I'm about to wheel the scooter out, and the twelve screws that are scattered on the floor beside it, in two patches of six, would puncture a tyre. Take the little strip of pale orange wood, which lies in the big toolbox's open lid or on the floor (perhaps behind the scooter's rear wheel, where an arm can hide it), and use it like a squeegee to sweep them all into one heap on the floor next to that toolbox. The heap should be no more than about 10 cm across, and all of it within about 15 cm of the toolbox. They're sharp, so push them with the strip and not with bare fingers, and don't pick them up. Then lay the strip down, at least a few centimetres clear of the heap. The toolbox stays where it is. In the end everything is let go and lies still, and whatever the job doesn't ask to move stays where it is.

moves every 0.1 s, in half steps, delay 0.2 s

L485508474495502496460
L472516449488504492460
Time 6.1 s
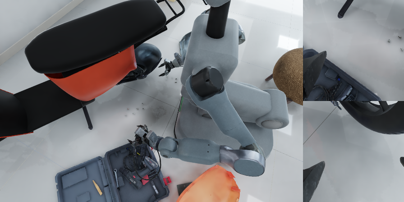C560 R513788491420560498500503600102e638682477 L467753339431556546554497584101e596671282

L458516434483504493460
L459516437485504493460
L461516437487504494473
L460518435485502493485
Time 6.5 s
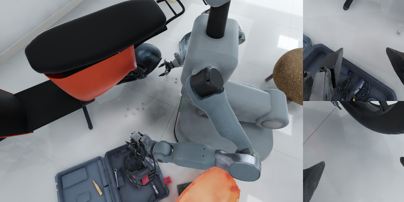C560 R513788491420560498500503600102e638682477 L461757329436564543556501583048e589670277

L461520433484502491500
L461518437486504491500
L460520435485504493500
L462522435485504493500
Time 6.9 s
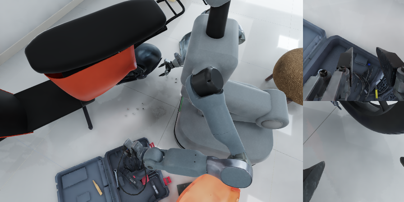C560 R513788491420560498500503600102e638682477 L454761316442572537559505581033e579670272

L464524436486504491500
L465526438484504491500
L464528436484504491500
L465528438486504491500
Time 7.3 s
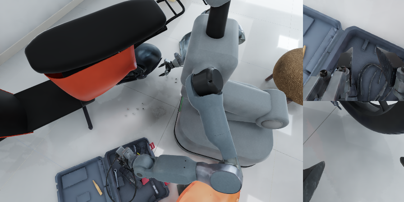C560 R513788491420560498500503600102e638682477 L446765303447579531561510578033e567668267

L466530436486504491500
L467532439485504489500
L467530439484502491500
L466532441486504491500
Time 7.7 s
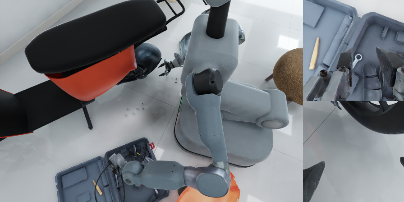C560 R513788491420560498500503600102e638682477 L439771292454585524565514575033e555667264

L469536440485504489500
L466534436484502491500
L466536443486502491500
L470542444486504491500
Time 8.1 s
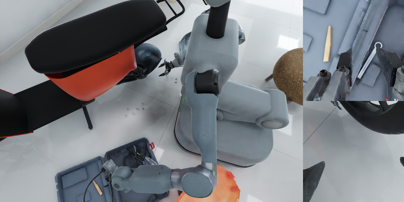C560 R513788491420560498500503600102e638682477 L433777280460590516568517571033e543668265

L468540443486504491500
L469544446486502491500
L472550451488502492500
L476548459490502493500
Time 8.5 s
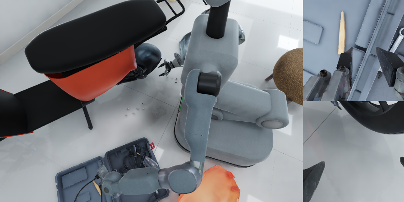C560 R513788491420560498500503600102e638682477 L426785268466594507572521567033e532672268

L484530472493500496500
L490526480497500497500
L491530482497500497500
L493532483497500497500
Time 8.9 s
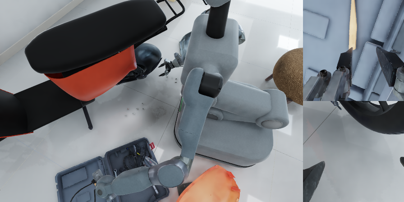C560 R513788491420560498500503600102e638682477 L422793262470595503573522564033e523677274

L494524487
L497520489497500497500
L499516491
L497516495
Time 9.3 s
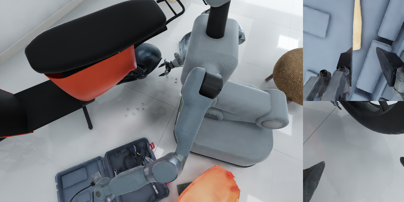C560 R513788491420560498500503600102e638682477 L421798259471596500574522564033e518680278

L498514493
L499514491498500499500
L498514493
L499510497
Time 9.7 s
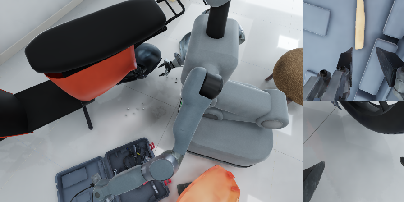C560 R513788491420560498500503600102e638682477 L420800258472596500574522563033e516681280

L500504500
hold
hold
L498506499498502499492
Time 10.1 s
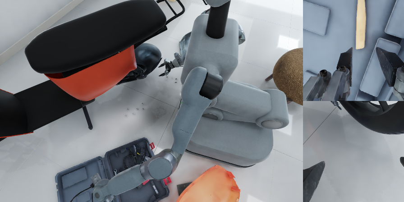C560 R513788491420560498500503600102e638682477 L420801257472596500574522564033e514682282

L494512500496502499492
L493512502496500499495
L493512502
L492512498498502499500
L492512498
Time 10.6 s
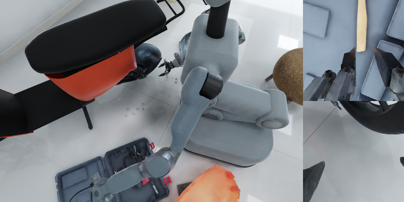C560 R513788491420560498500503600102e638682477 L419803258472596498575523562026e512682284

L492512498496502499500
L494512498
L493510502
L497510497
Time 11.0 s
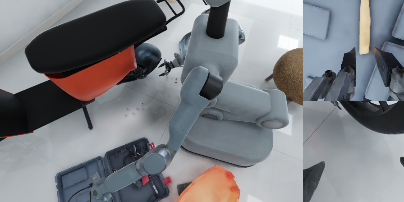C560 R513788491420560498500503600102e638682477 L417805257473596497576524561026e508683287

L499512496
L501512496
L503510497
L501508496
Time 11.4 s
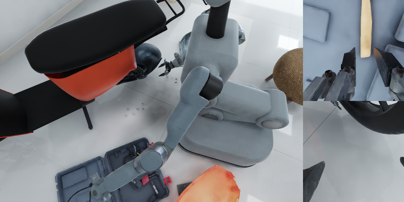C560 R513788491420560498500503600102e638682477 L417808257473596497576524561026e505684290

L501506498
L500506500
L501504498
L501506498
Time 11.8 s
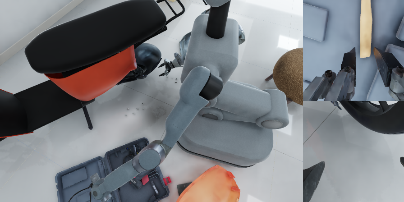C560 R513788491420560498500503600102e638682477 L417809256473596496576524561026e503684292

L501506498
L500506500e499502502
L501504498
L501504498e501502503
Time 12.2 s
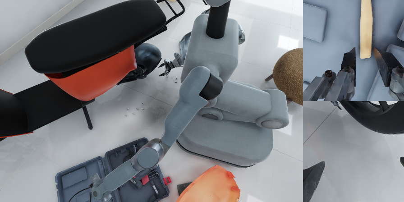C560 R513788491420560498500503600102e638682477 L417810256473596497576524561026e502684293

L500504500e501502503
L500500500
L500500500
hold
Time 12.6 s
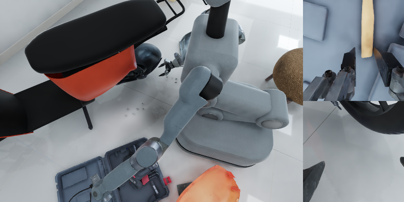C560 R513788491420560498500503600102e638682477 L416810256473596496576524560026e500684294

hold
hold
hold
L499500502500500500475
